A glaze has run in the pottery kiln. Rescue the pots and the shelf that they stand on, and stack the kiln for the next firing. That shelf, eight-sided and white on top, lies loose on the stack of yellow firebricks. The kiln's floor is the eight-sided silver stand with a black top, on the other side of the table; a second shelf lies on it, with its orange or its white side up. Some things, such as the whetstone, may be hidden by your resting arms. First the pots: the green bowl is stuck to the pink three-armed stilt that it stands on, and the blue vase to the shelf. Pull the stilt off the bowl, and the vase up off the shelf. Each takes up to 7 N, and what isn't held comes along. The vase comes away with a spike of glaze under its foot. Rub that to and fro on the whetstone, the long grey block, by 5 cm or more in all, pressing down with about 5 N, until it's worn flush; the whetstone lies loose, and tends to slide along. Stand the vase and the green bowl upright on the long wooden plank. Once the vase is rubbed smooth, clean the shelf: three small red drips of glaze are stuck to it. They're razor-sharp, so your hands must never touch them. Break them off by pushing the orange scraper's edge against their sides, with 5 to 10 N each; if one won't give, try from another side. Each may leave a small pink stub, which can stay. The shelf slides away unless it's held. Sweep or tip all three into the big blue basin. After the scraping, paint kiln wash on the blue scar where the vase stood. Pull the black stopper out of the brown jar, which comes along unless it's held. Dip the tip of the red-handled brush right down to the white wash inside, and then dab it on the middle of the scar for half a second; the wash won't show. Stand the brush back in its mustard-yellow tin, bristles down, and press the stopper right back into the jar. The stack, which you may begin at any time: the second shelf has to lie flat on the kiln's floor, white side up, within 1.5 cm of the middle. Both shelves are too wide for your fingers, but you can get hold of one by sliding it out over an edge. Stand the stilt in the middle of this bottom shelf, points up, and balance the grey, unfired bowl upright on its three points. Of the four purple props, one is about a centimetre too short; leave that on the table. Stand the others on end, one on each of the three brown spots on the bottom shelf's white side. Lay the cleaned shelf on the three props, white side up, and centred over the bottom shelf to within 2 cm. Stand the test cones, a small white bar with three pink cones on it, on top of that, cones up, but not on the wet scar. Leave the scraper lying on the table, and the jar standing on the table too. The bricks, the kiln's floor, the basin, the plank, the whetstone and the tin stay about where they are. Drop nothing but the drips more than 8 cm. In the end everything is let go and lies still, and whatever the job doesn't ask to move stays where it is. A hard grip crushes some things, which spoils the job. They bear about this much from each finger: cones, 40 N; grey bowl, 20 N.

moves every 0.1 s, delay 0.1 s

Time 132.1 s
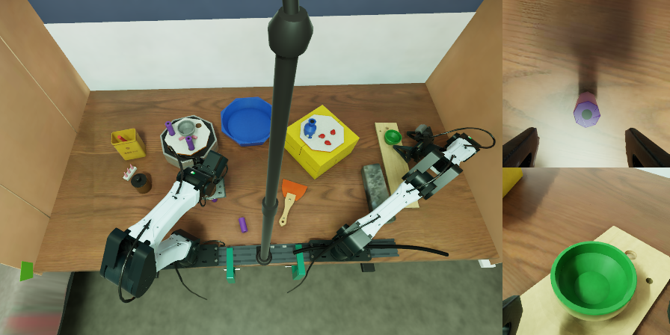C562 R649737406440543567575501566092 L466725349495594533599501514057

L500509492
L500509492
L501506493
L502503496
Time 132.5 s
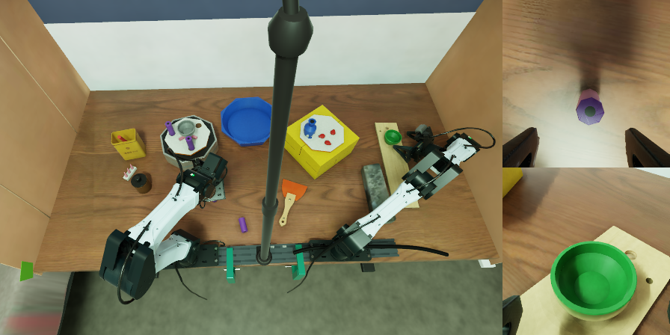C562 R649737406440543567575501566092 L465727347494594533599501514057

L502502498
L501501499
hold
hold
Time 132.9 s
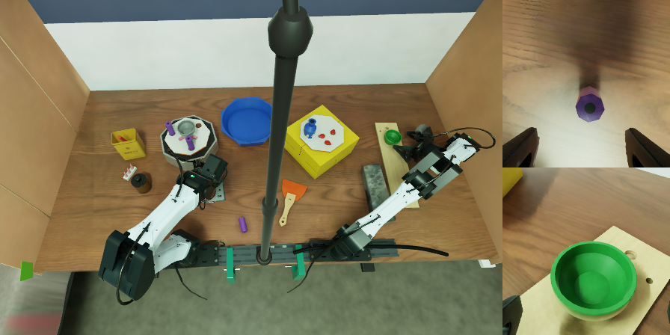C562 R649737406440543567575501566092 L465727347495594533599501513057

hold
hold
hold
L499511502499499501500
L498520505
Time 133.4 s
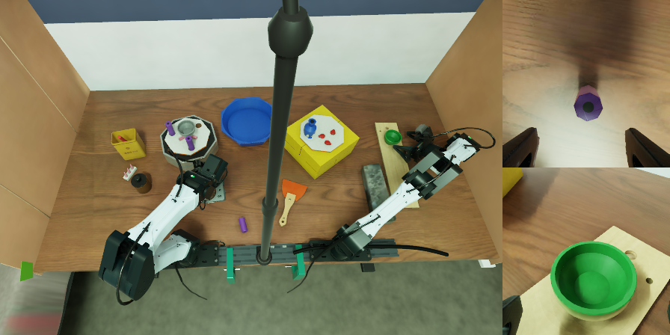C562 R649737406440543567575501566092 L466728347496594534599500513057

L497522503497499502500
L496520501497499502500
L496518503
L496515504
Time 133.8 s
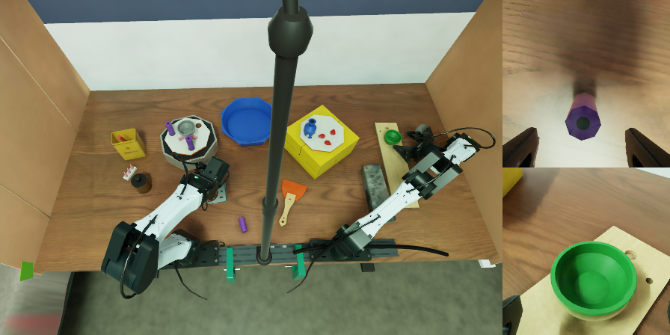C562 R649737406440543567575501566092 L467734349496594533599500513057

L496514502
L496512501
L496510502
L496510502
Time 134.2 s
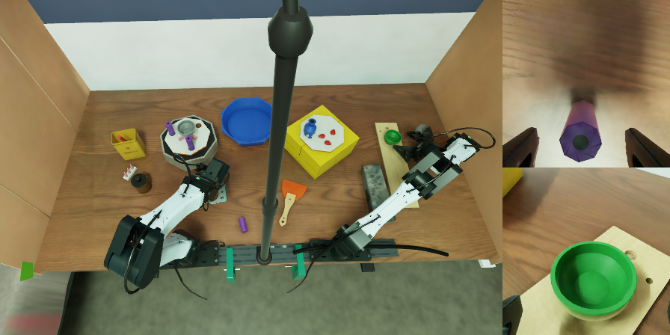C562 R649737406440543567575501566092 L466738349496594533599500513057

L496508502
L497506501
L497505502499500501500
L498504502
